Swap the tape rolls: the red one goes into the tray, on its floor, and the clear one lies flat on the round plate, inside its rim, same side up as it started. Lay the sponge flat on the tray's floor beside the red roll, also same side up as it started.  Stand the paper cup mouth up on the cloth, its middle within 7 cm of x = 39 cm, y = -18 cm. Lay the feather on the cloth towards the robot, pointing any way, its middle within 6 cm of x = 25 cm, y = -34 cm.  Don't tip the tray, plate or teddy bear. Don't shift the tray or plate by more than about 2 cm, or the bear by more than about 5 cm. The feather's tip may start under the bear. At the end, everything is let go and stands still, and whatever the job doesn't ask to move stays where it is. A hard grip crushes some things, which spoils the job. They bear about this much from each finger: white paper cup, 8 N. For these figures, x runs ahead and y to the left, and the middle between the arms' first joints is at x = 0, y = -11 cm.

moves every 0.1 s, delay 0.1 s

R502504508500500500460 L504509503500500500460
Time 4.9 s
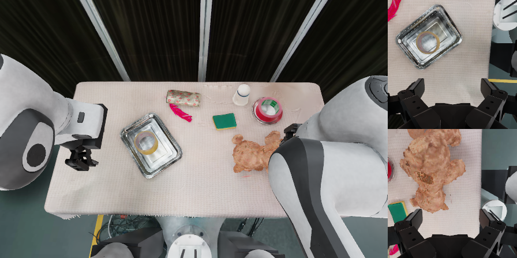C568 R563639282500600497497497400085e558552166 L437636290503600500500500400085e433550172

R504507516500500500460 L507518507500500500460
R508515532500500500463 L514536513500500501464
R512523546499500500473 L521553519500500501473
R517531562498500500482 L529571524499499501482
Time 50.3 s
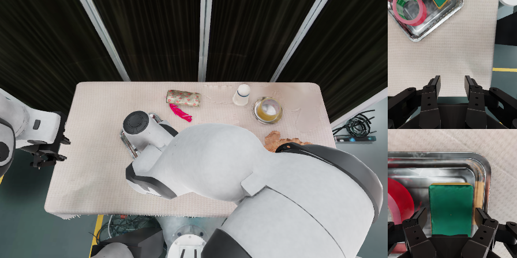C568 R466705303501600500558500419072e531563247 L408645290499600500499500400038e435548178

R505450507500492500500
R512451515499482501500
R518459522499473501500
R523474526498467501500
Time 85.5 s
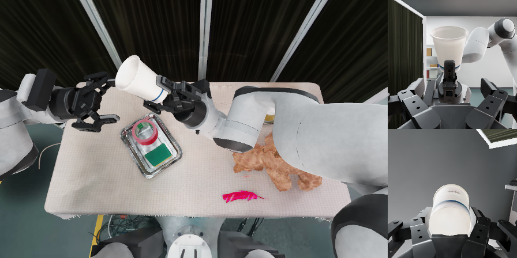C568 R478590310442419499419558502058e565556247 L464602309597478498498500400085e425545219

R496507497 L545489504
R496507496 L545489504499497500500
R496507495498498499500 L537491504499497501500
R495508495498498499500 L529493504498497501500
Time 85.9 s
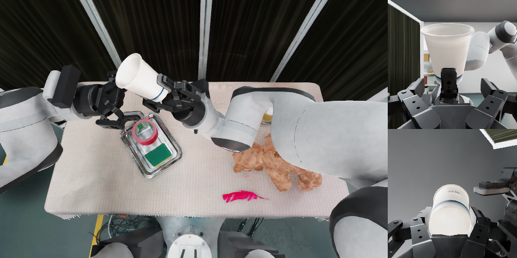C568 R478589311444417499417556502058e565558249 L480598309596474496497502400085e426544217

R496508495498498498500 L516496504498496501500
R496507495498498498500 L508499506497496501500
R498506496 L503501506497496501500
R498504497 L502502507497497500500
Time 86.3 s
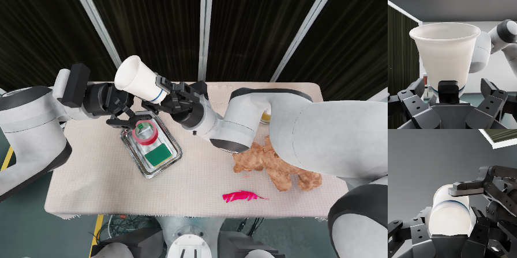C568 R477590310444417500417556501058e565558249 L483596309597474497497503400085e426544215

R499503498 L502502507497497500500
L502502507497497501500
L502503506498498501500
L502501503
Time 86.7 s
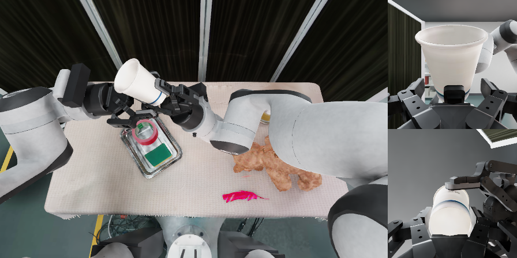C568 R477591310443418500418557500058e565558249 L484597310597474499499501400085e426544214

hold
hold
hold
hold
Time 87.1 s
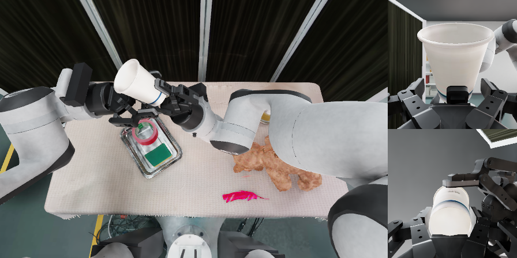C568 R477592310443418500418557500058e565558249 L484597311597474500500500400085e426544214

hold
hold
hold
hold
hold
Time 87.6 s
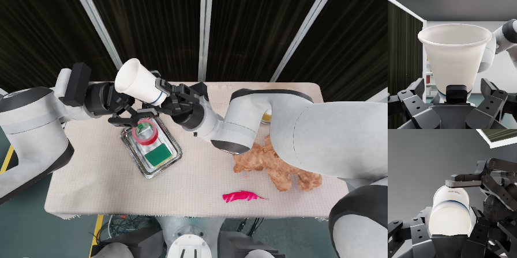C568 R477591310442418500418558500058e565558249 L484597311597474500500500400085e426544214

hold
hold
hold
L500501500500500500479
L500501500500500500479
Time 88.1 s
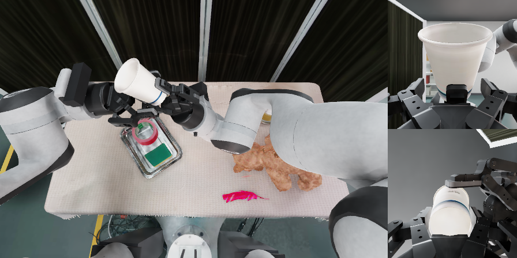C568 R477591310442418500418558500058e565558249 L484597310597474500500500400081e426544214

L500500500500500500483
L500500500500500500492
hold
hold
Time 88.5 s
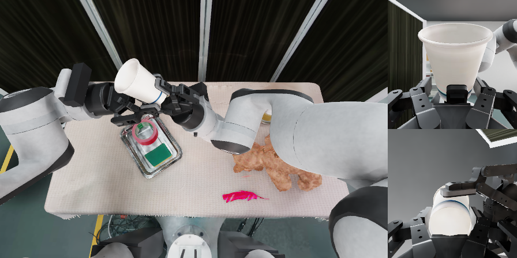C568 R477591310442418500418558500058e565558249 L484597310597474500500500400064e426544214

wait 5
L495494499
L491487497
L486480497
L484476497
L482474497
L482475497
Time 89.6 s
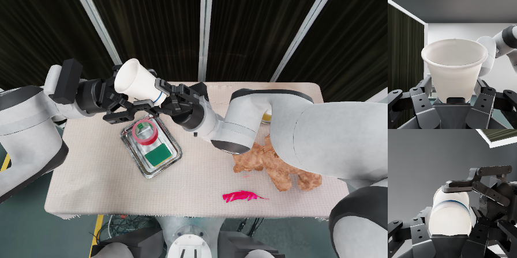C568 R477591310442418500418558500058e565558249 L480590310596473501501500400064e424544210

L483478498
L485482499
L489488500
L493494500
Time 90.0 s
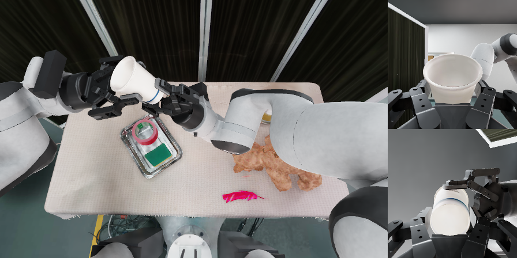C568 R477591310442418500418558500058e565558249 L476585310596473501501500400064e423544206

L496498500
L498501500
L498501500
hold
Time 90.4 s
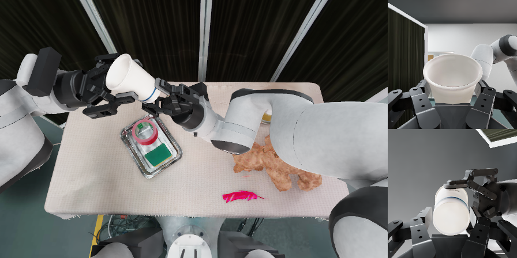C568 R477591310442418500418558500058e565558249 L475584310597474501501500400064e422544205

hold
hold
hold
hold
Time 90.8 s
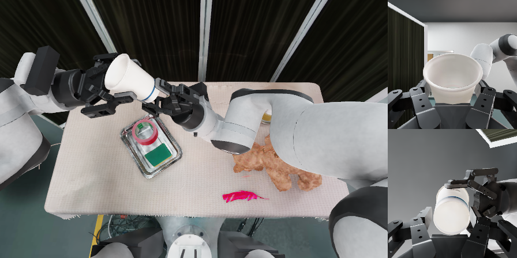C568 R477591310442418500418558500058e565558249 L475584310597475500500500400064e422544205

hold
hold
hold
hold
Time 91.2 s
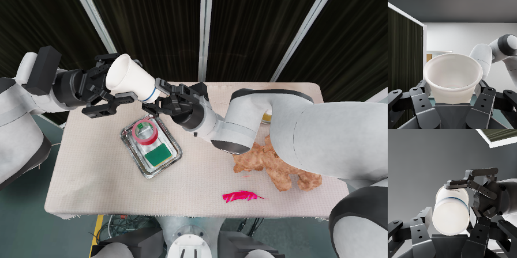C568 R477591310442419500419558500058e565558249 L475584310597475500500500400064e422544206

hold
hold
hold
R506507500500501500527 L495498499500499501500
R512514499500501499527 L489496498
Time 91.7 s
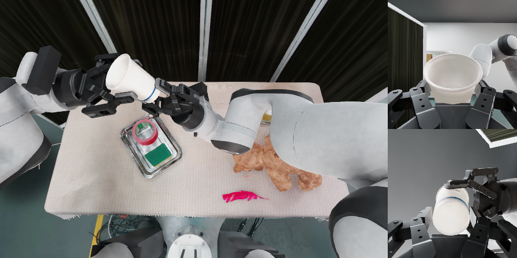C568 R477591310442419500419558500061e565558249 L475584310597475500500500400064e422544206

R526519496498501492524 L490517493499497505500
R537521492496501485515 L493537489499495508500
R549517488494502477506 L499562484498493511500
R554512484492502469500 L503579481498491513500
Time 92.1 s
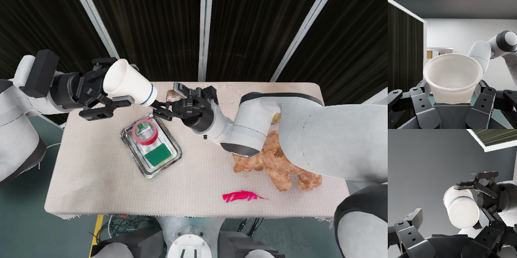C568 R486598311436423505423564499085e566555243 L473591308598481501501499400064e422544206

R555507480491501463500 L511588480498490514500
R554505476491501459500 L518591481499490515500
R553506474491502458500 L529589485499490516500
R552507475490503458500 L537587488499490516500
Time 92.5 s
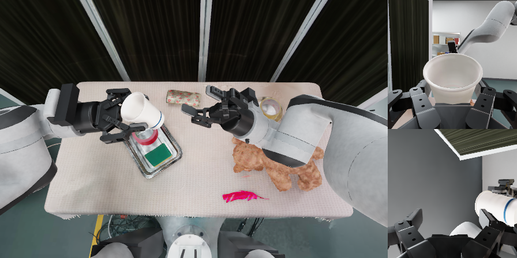C568 R503600308417445510444583494085e563547226 L476613304599492509508497400064e423544206

R552510476489503459500 L545583493499490516500
R552512478489504459500 L551581496499490515500
R550515480488504460500 L555580497498490516500
R548517482488504461500 L555581497498491516500
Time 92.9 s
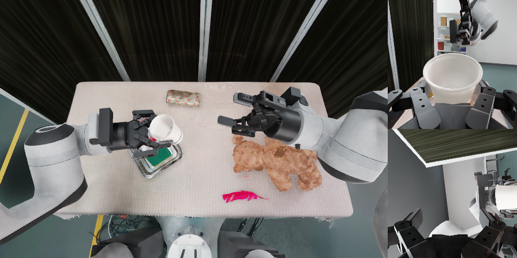C568 R522603302402486516484598486085e549544203 L491639303598508518518497402064e428544212

R544519485488504461500 L554582497498491517500
R542520488489503461500 L552583498498491517500
R541522490489503461500 L551584499498491518500
R541522490489503462500 L550584500498491518500
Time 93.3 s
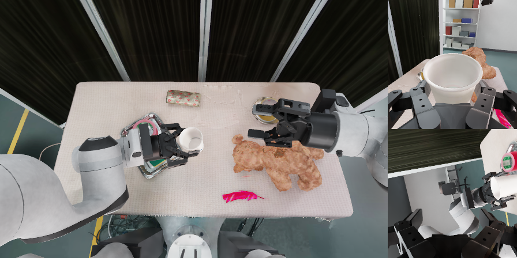C568 R535609298405525519520595476085e539546193 L508661302594522526527497404064e438546223

R541523491489504462500 L542582502498493516500
R542523491489504462500 L534581503498495513500
R542523491489504462500 L518577505499496510500
R542523491489504462500 L506574506499497508500
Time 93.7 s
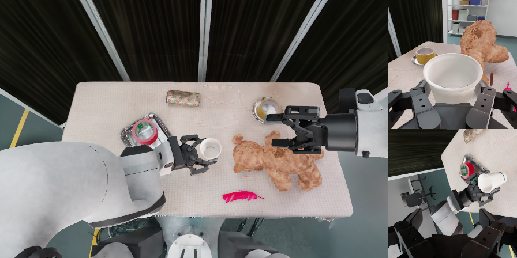C568 R548617294421558518551579467085e532549189 L520681301590533530532499405064e451551236

R542522491489504462500 L500562505500498505500
R542522491489504461500 L499549504500498503500
R543522490489504461500 L499537503
R544521490489504461500 L499529503
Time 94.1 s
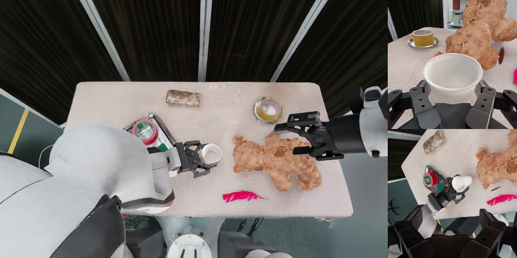C568 R560624291448584513574552458085e525553187 L520697301588537530532500405064e460559247

R543520490489504463500 L499518503
R543519490490504464500 L499511502
R538517491491504468500 L498506502
R534516491493504472500 L498503501
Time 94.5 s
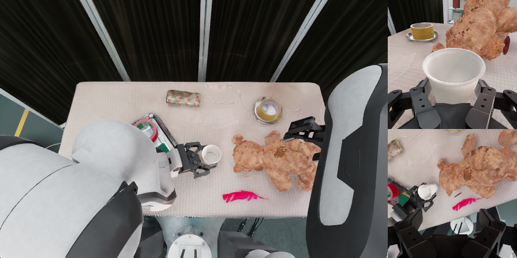C568 R571630289480598505586520453085e518557187 L521701302588537530532500405064e462563251

R526513492495503478500 L498502500
R520510494496503483500 L498502500
R514506495497502489500 L498502499
R510503497498502493500 L498502498
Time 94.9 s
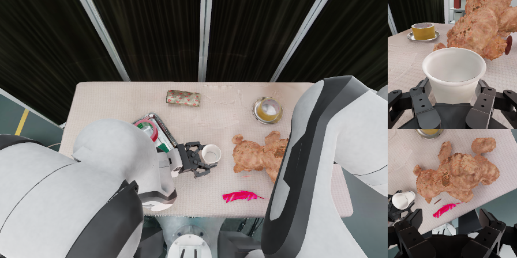C568 R576633287496600501587504451085e513559187 L521701303588537531533500406064e462563251

R508502498499501495500 L498501498
R507501499499501496500 L498500498
R507502499499501496500 L498499498
R506501500499501496500 L499499499
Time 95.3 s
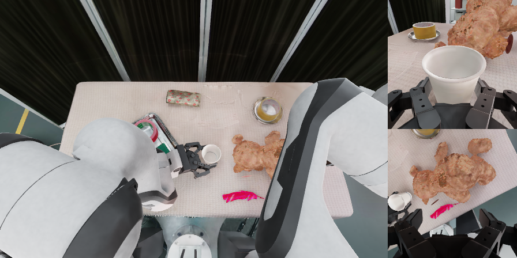C568 R577633287497600500587503450085e512560187 L520701302587537532534500406064e462563252

R505501500500501497500
R503501500
hold
hold
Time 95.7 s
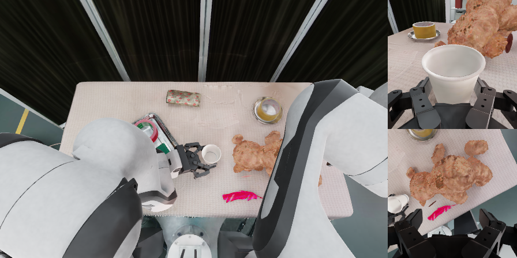C568 R578633287500600500587500450085e512560187 L520702302587537532534500406064e462563252

hold
hold
hold
hold
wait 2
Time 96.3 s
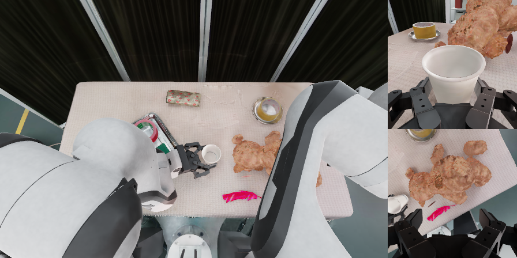C568 R578633287500600500586500450085e512560187 L520701302587537532534500406064e462563252

hold
hold
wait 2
L500501500500500500521
L500501500500500500521
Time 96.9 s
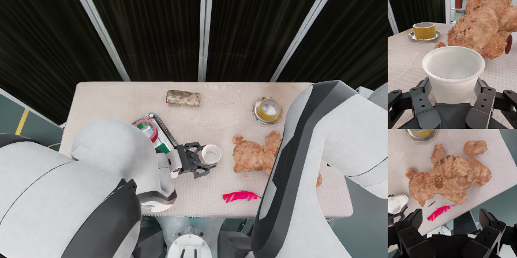C568 R578633287500600500586500450085e512560187 L520701302587537532534500406066e461563252

L500501500500500500518
L500501500500500500509
hold
hold
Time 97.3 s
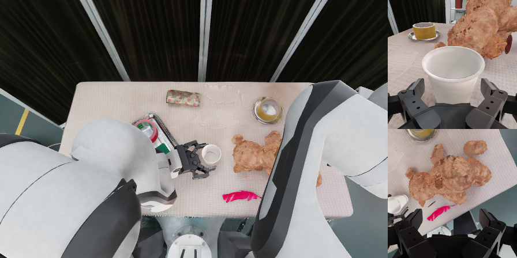C568 R578633287500600500586500450085e512560187 L520701302587537532534500406085e461562251

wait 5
L492496497
L485492495
L472484490
L461476487
L452467485500501501500
L447461484500502502500
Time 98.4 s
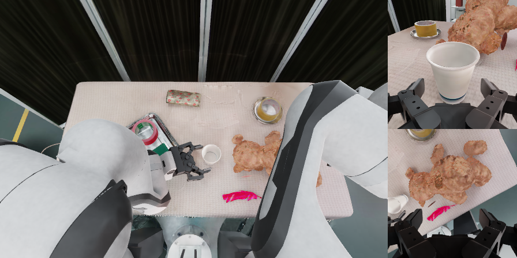C568 R578633287500600500586500450085e512560187 L511699299587539532534501406085e456559248

L442454485498504510500
L439448486496505518500
L437441489495506525500
L436435491496506528500
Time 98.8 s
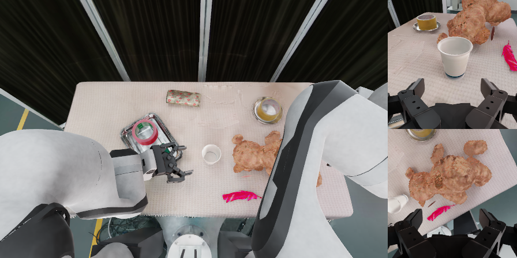C568 R578633287500600500586500450085e512560187 L496692296582551526529502404085e446551236

L435433492497506529500
L434435491497506530500
L433439489497506531500e464504388
L429443487496506534500e486511394
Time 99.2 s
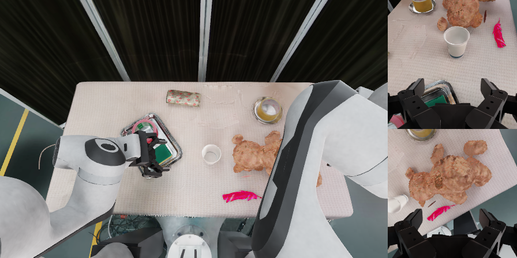C568 R578633287500600500586500450085e512560187 L476673295563576515517505402085e431544205

L424444486495506537500e506515403
L419443485494506540500e520517414
L418444484493506540500e528518429
L420445487494505539500
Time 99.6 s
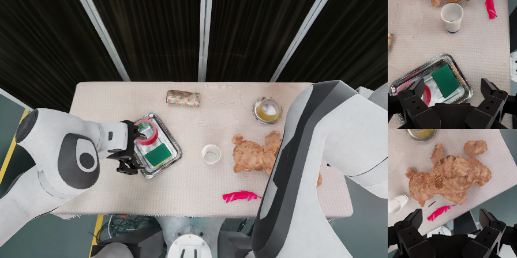C568 R578633287500600500586500450085e512560187 L457659293535593507506506400085e431546185

L433453490494503532500
L447462491494502527500
L463475492494501519500
L473484493495500514500
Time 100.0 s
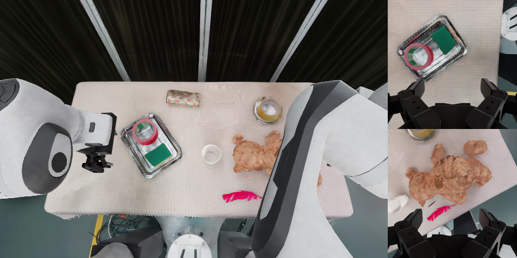C568 R578633287500600500586500450085e512560187 L441646292510599505500505400085e437550174

L482492495495499509500
L488496495496499506500
L491497495496498504500
L492498496496498504500
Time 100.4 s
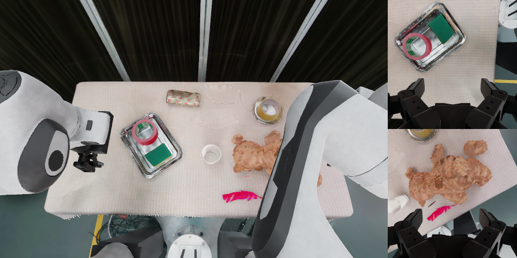C568 R578633287500600500586500450085e512560187 L437644291503600503498503400085e438550173

L493498496497498503500
L493498496497498503500
L494498497497498502500
L496498499
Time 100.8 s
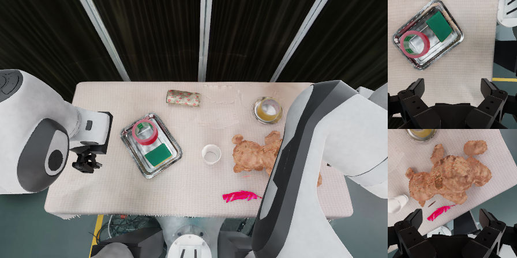C568 R578633287500600500586500450085e512560187 L436644290501600501498501400085e439550173

hold
hold
L501502501
L501502501
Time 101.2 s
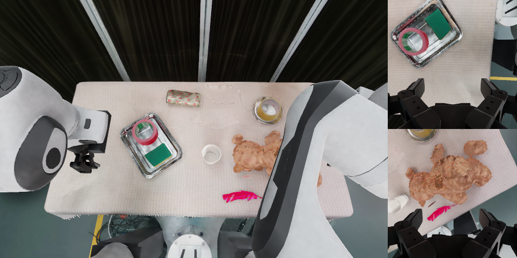C568 R578633287500600500586500450085e512560187 L435643290500600500500500400085e439550173

hold
hold
hold
hold
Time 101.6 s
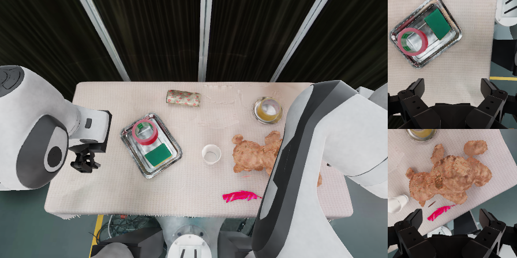C568 R578633287500600500586500450085e512560187 L435643290500600499500499400085e439550174

hold
hold
hold
hold
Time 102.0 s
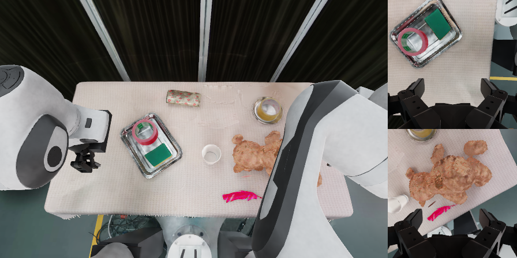C568 R578633287500600500586500450085e512560187 L435643290500600499500499400085e439550174

hold
hold
hold
hold
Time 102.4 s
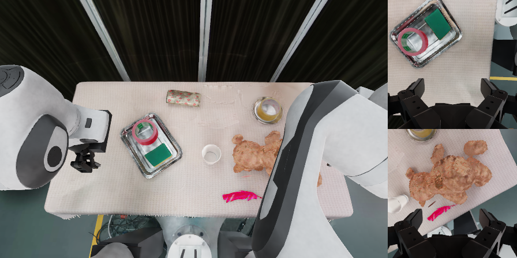C568 R578633287500600500586500450085e512560187 L435643290500600499500499400085e439550174

hold
hold
hold
hold
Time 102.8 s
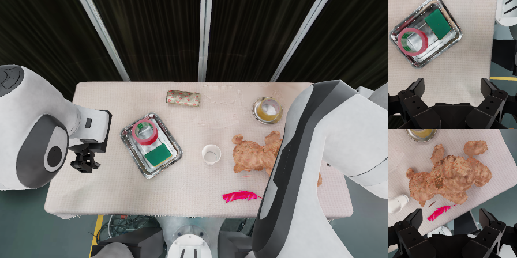C568 R578633287500600501586500450085e512560187 L435643290500600499500499400085e439550174

done
